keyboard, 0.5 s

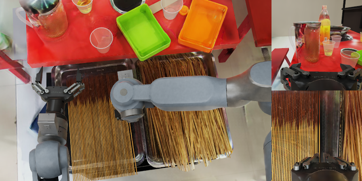R -18 1243 268, 0 100 1, 99 0 15, 11. L -223 1066 389, -1 28 96, 100 2 1, 103. Camera 1287, 0 96 28, 100 0 0

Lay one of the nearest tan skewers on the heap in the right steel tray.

R> d1 f1 l1 x11
